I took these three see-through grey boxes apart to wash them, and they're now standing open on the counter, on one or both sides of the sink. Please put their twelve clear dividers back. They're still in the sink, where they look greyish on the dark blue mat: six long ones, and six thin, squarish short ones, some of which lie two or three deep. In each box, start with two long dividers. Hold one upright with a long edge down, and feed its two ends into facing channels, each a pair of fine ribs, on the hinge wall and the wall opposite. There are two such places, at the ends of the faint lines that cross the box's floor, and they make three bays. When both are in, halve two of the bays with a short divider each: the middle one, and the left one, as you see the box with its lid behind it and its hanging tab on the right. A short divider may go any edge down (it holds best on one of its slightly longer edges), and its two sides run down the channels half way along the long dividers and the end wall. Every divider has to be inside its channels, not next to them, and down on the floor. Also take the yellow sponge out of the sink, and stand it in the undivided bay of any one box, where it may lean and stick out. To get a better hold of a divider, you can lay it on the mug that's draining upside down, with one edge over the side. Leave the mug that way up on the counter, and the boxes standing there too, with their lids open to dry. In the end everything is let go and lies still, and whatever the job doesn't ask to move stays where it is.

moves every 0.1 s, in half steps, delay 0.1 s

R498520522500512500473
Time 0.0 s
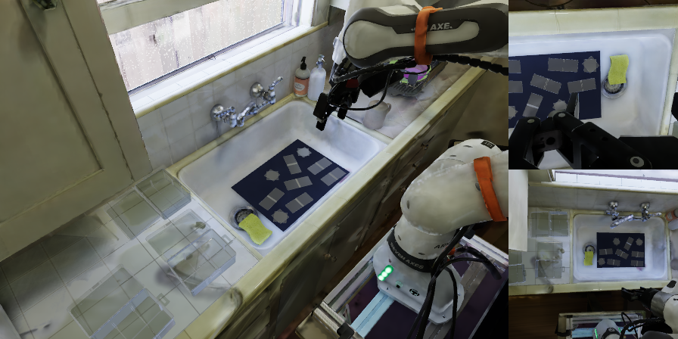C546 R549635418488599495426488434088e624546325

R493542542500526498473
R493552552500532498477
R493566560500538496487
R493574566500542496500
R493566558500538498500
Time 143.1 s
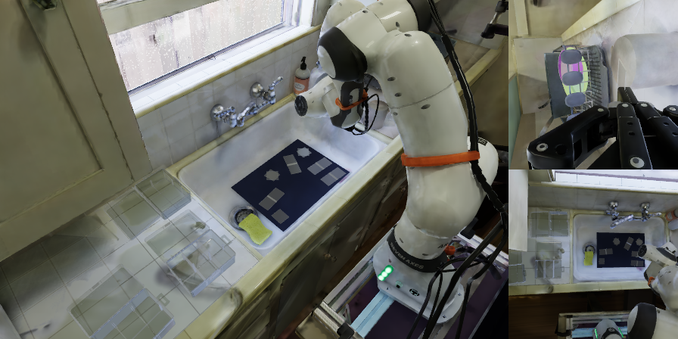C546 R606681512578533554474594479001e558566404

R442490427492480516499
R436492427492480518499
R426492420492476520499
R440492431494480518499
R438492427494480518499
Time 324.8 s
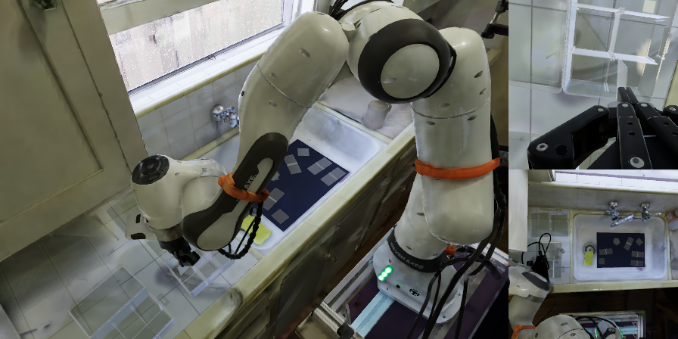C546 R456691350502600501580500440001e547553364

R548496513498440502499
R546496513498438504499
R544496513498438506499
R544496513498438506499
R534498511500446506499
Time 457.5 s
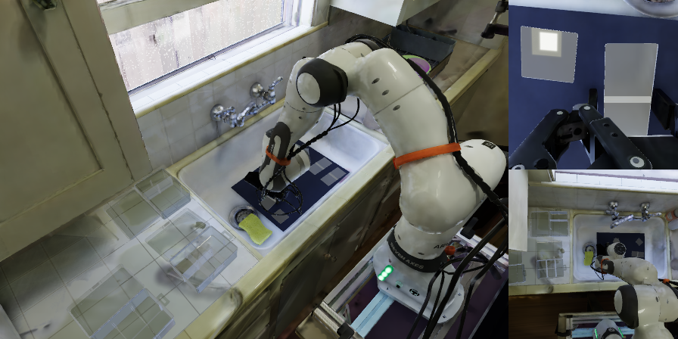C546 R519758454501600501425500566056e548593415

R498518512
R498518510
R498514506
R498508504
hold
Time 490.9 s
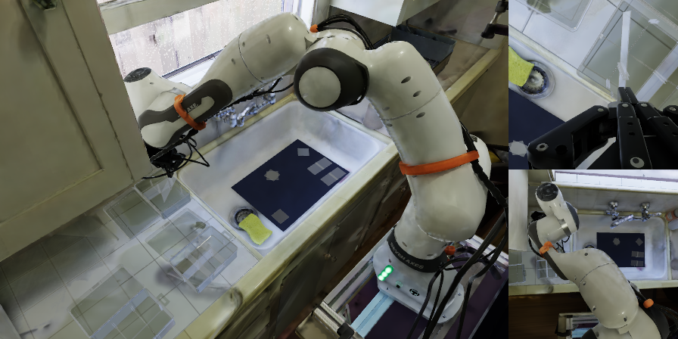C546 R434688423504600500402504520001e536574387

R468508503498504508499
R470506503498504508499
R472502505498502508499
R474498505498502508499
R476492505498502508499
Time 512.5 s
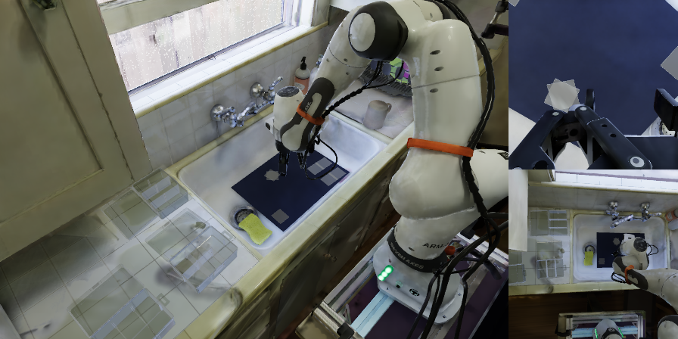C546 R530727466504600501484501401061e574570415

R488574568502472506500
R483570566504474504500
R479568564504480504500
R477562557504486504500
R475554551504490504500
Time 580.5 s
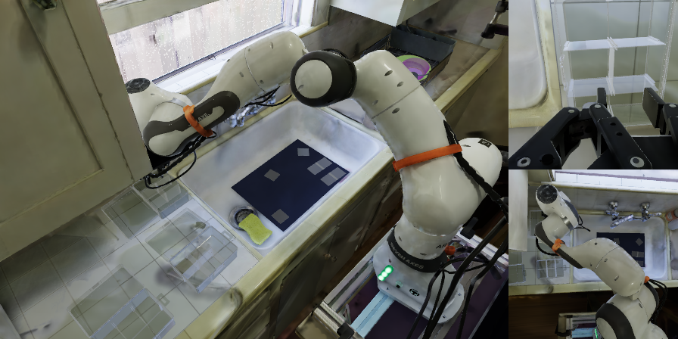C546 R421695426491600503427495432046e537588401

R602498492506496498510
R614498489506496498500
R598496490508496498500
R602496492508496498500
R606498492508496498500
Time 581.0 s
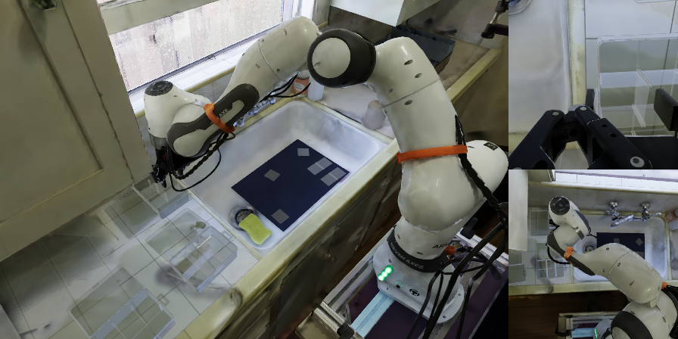C546 R437697425492600501428495431061e546579404

R612500491506496500500
R596498492506498500500
R600498496506498500500
R602500498508496500500
R610502498508496500500
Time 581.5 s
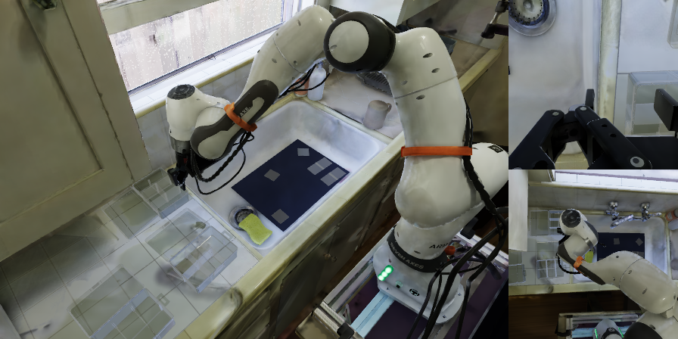C546 R452700424493600501429496430061e554571405

R590498498508496500500
R592500502506496500500
R594500508506496500500
R602504510506496500500
R608508518506494500500
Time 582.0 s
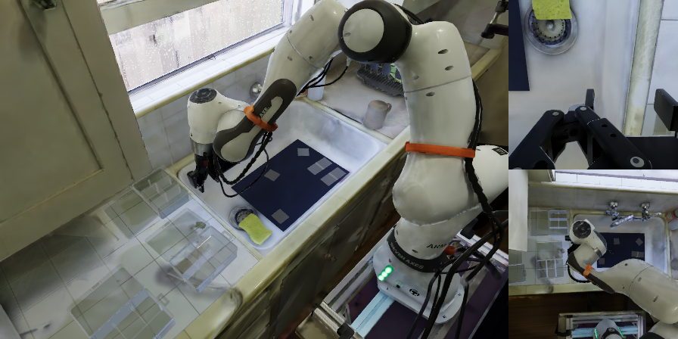C546 R465703425495600501430497429061e560566405

R612512523506494500500
R607512526506494500500
R603516532508496500500
R601516536508496500500
R595516536506496500500
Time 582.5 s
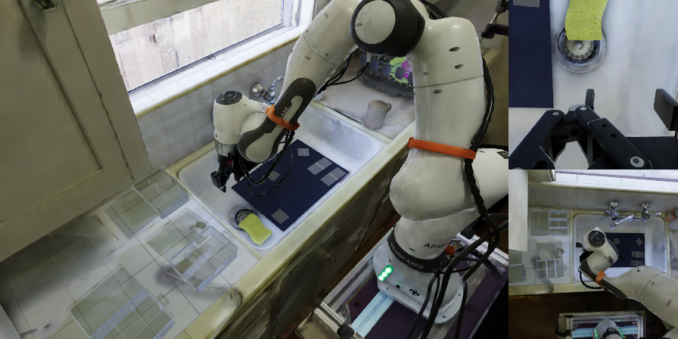C546 R483708430496600501431498427061e567563407

R591518540506494500500
R589518546506494500500
R585520548506494500500
R581524552506494500500
R577528554504494500500
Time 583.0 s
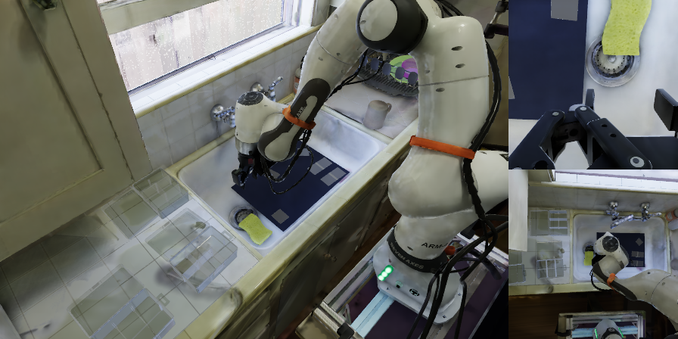C546 R499714439498600501433500426061e573564410

R573532556504496502500
R549524539
R545528543502496504500
R543532549
R549536561502494502500
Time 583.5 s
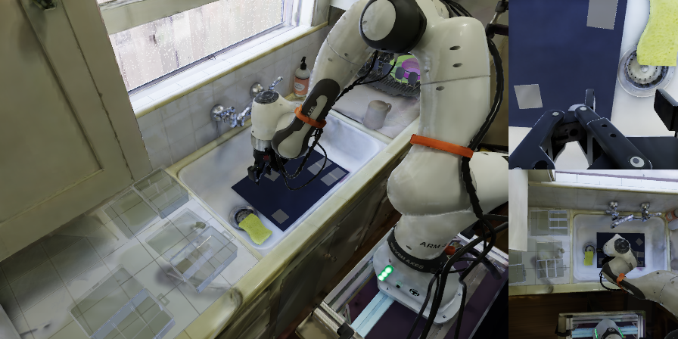C546 R510719447500600501434501425061e577566413

R537532555
R539536559
R539538561504496502500
R544542569504496502500
R535534559504496502500
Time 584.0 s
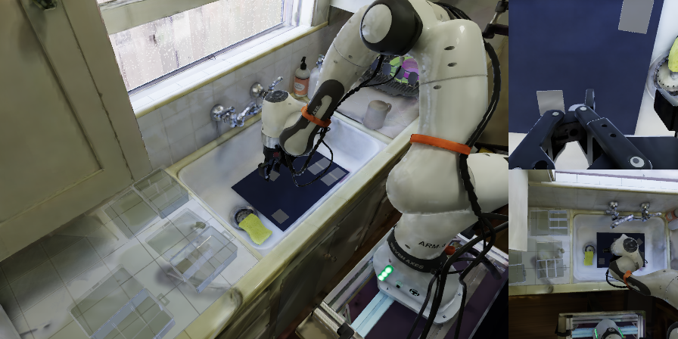C546 R519725457501600501436502424061e580571418

R535538561502496504500
R537542563502494504500
R542548571504494502500
R538558575
R530564573
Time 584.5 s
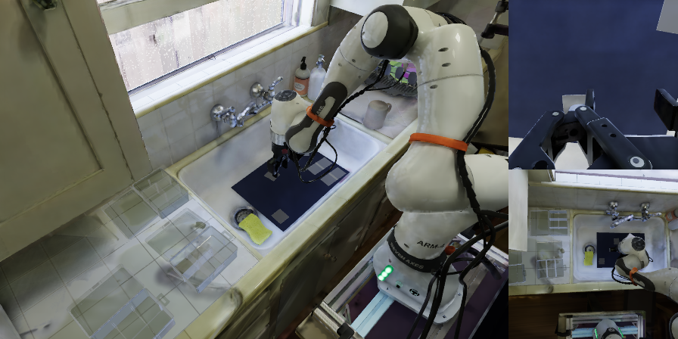C546 R528732468501600501437502422061e584577423

R519564564
R507548546
R497544536
R493538530
R491534530504496500500
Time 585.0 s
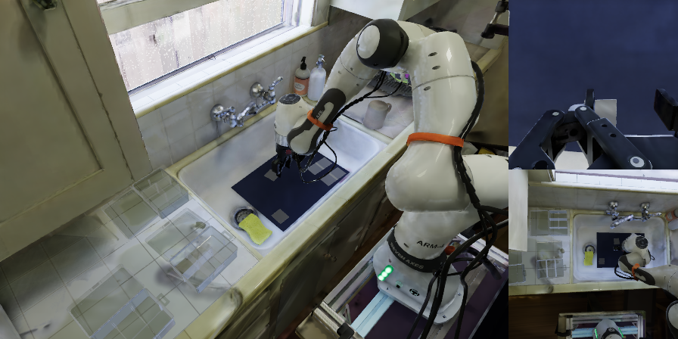C546 R530740476501600501437501422061e585586428

R493532528
R495528524
R498526522
R498524520
R500522520
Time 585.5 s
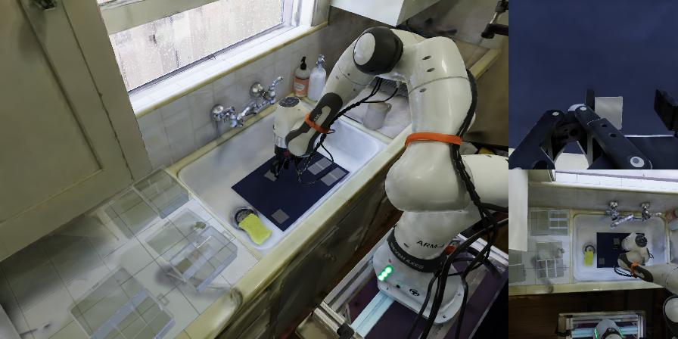C546 R528745478499600501437500422061e585591430

R500522518504498496500
R502516516504498496500
R502512512504496496500
R504506510504496496500
R504504508504496496500
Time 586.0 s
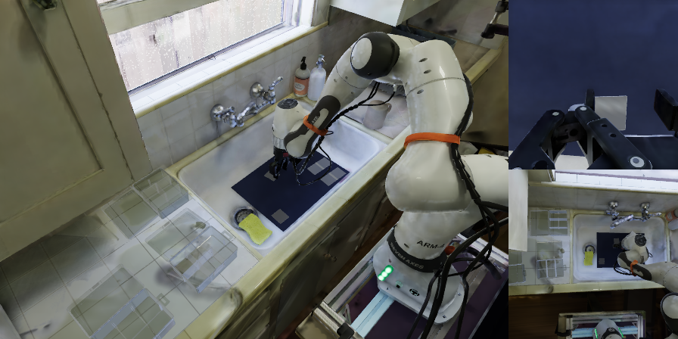C546 R528747480499600501437500422061e584594430

R506502508504498496500
R506502508504498496500
R504502506
R502500504
hold
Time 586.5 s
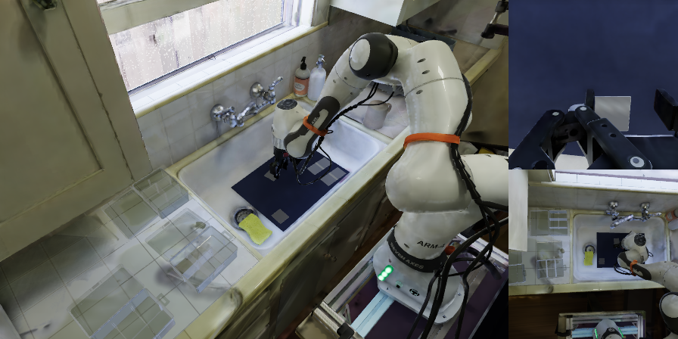C546 R528748481501600502439502421061e583595430

hold
hold
hold
R490508508500502500495
R480518520500500500495
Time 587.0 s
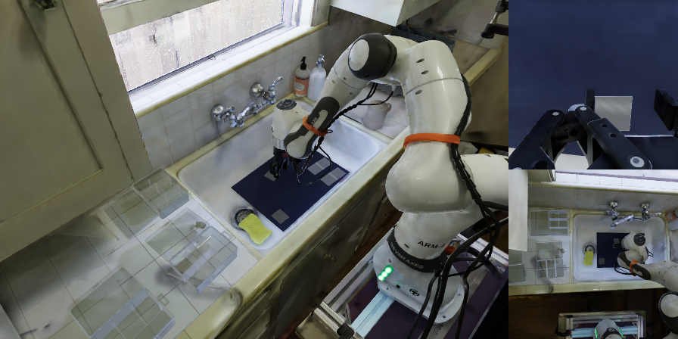C546 R528748481501600503439503421059e582595431

R471528527
R463536531
R469532523
R472534521
R474532517
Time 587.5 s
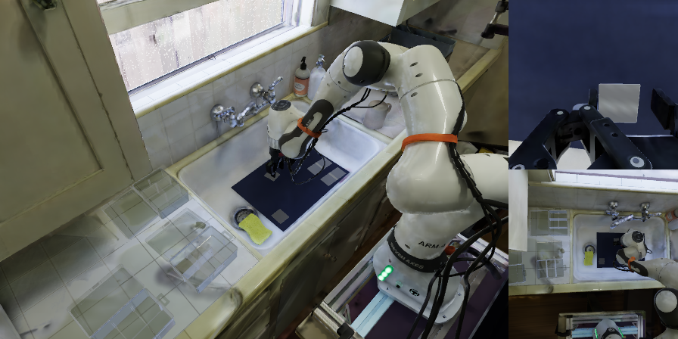C546 R524751486502600504439505421056e580600431

R478528515
R480526512
R482524510
R484524506494498504500
R486524504494498504500
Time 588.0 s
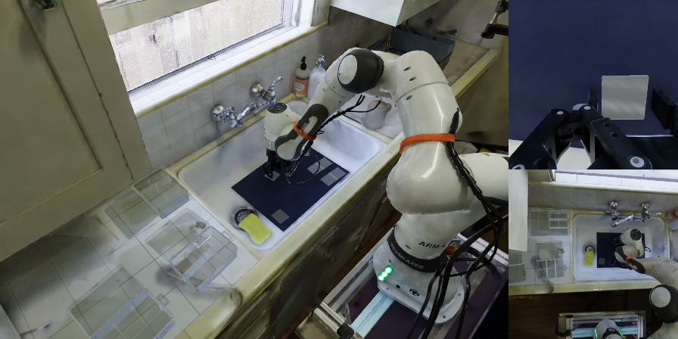C546 R522755488502600505438505422056e578605432

R486524502494498504500
R488522500494498504500
R488520498494498504500
R490514498494498504500
R492510496496498502500
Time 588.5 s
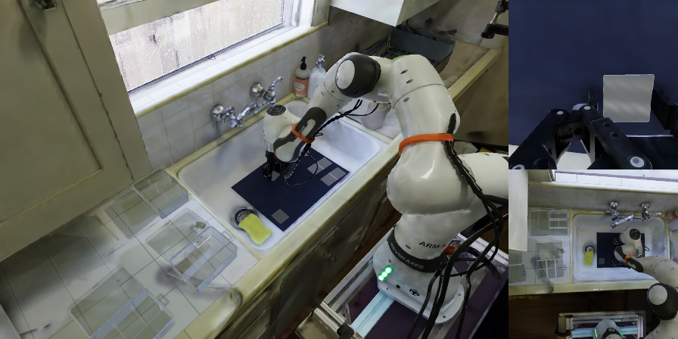C546 R522758489502600505438505422056e578608432

R492506496496496502500
R492504496496496502500
R494504496496496502500
R496504496496498502500
R496504498
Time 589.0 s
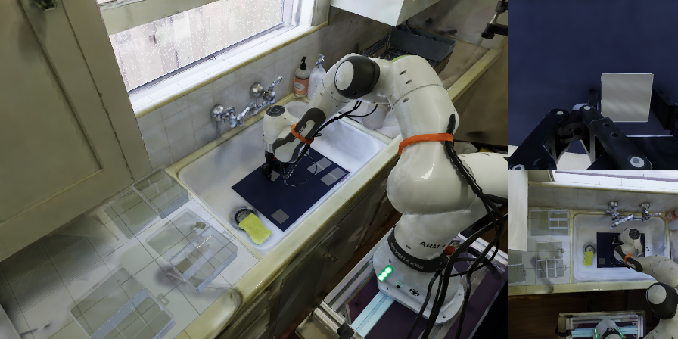C546 R521759489502600504438504421056e578609432

R496502498
hold
hold
hold
hold
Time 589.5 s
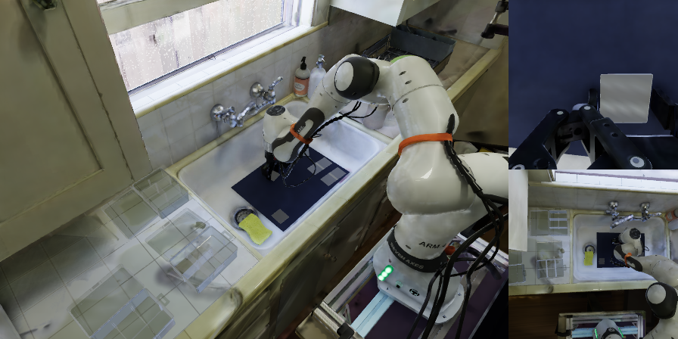C546 R521759489501600503439503421056e578610432

R500504500
R502510500
R502510500
R502508500
R502508500500500500460
R502508500500500500460
R502510498500500500460
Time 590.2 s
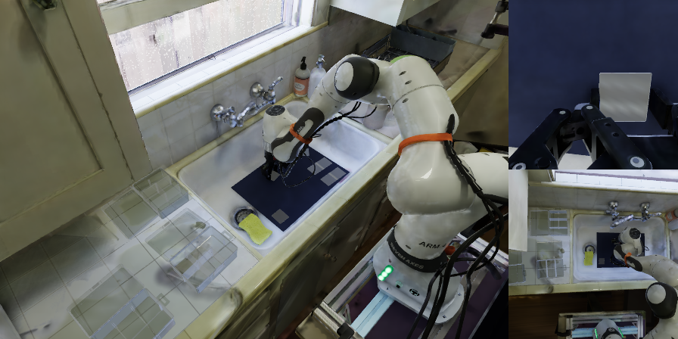C546 R520759489501600503439503421049e578610432

R504512498500500502460
R504512498500500502460
R502512498500500502460
R502512498
R502512498
R502512498
R502512498
R504512498
R504512498
R504512498
R502512498
R502512498
R504512498
R504512496
R502512498
R508494492
R514474486
R535450465
R555424443
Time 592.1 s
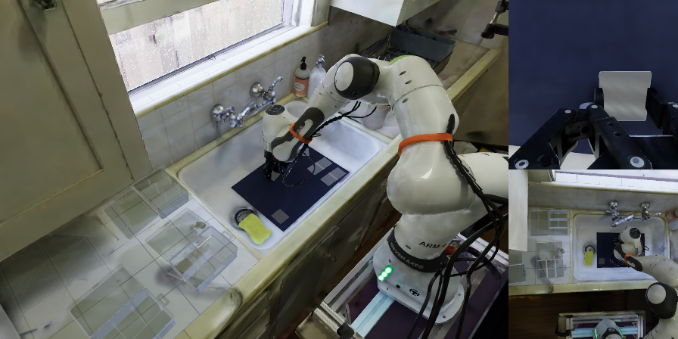C546 R520759489501600503439503421046e578608432

R568390430
R578362424
R563382437
R569374446502504498490
R573370454502506498490
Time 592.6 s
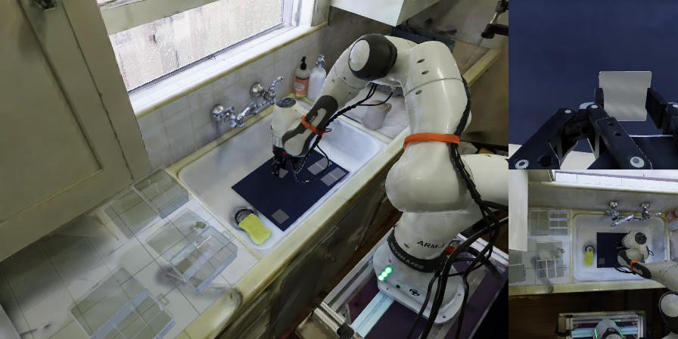C546 R529744481501600502440502420046e585592430

R593372478502512500490
R614372499500516500490
R634378517500518500490
R639386525498516498490
R639390527498516498490
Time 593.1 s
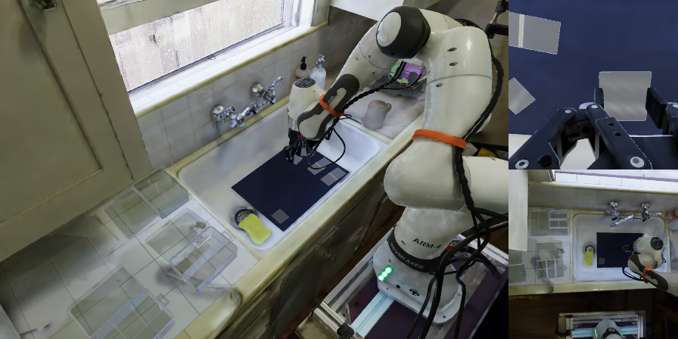C546 R544727485500600502434502425046e595578424

R633394527498516498490
R627398529498516498490
R627400529500516498490
R613410525500514498490
R602422522500512498490
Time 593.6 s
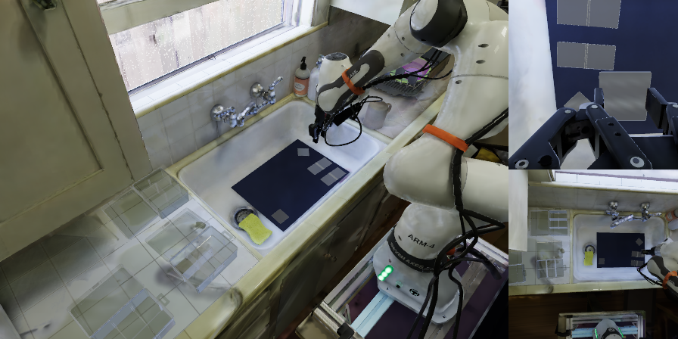C546 R568711495500600501426500433046e608568417

R590430520500510498490
R564448511500508498490
R562450513500508498490
R566448517498508498490
R577444524498510498490
